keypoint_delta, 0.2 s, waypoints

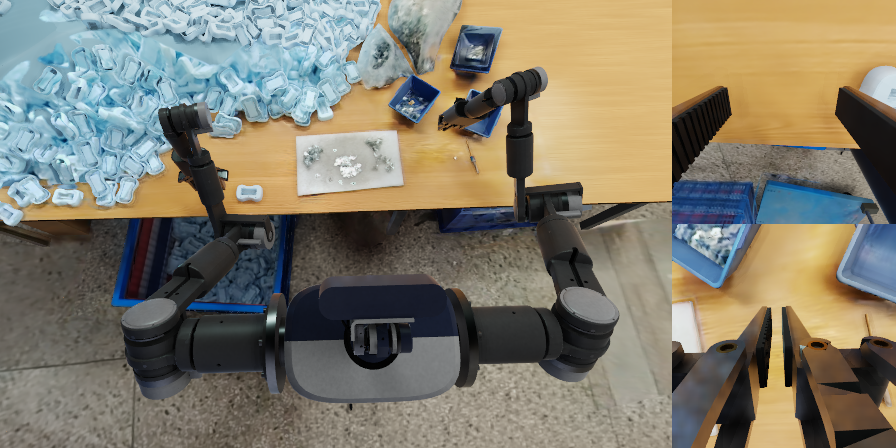R 332 1000 627, -10 94 33, 99 12 -5, 8. L -385 1049 443, -3 100 -6, 100 3 5, 75. Camera 1090, 0 95 30, 100 0 0

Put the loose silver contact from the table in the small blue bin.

R522513492478507469527507480 L500500500
